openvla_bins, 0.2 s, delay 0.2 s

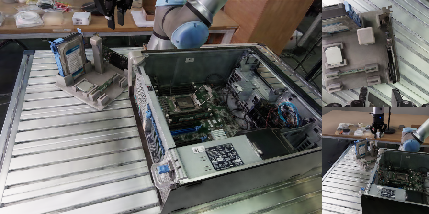R -133 -254 591, -13 68 72, 63 -50 59, 32. Camera 498, 13 -68 -72

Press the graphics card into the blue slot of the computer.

126 124 136 129 122 122 93
